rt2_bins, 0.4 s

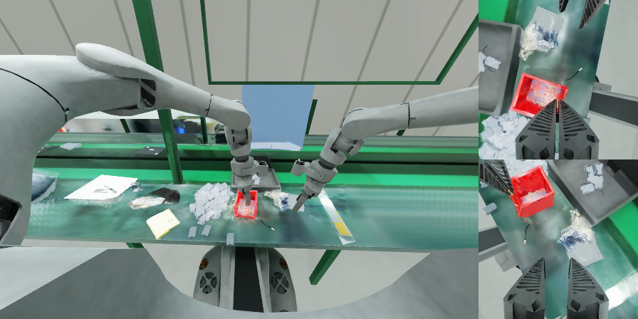R 196 -242 86, 11 17 -98, 83 -56 -1, 62. L 193 -11 95, 1 -11 -99, -98 -18 1, 3. Base. Camera -238 26 576, 87 0 -50, 0 -100 0

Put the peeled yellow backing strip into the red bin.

0 128 128 128 128 128 128 124 146 129 128 127 127 113 255 128 128 128
